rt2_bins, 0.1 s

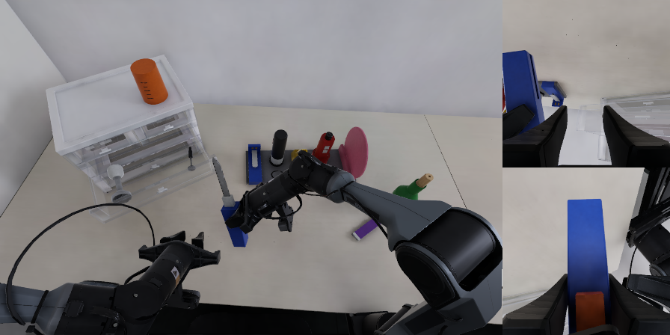R 214 50 134, -23 70 -68, -86 18 48, 35. L 153 141 148, 69 -8 -72, 2 100 -9, 37. Camera 3 -2 709, 53 3 -85, 7 -100 1

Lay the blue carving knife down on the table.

0 128 124 125 119 119 136 255 131 128 124 132 139 132 162
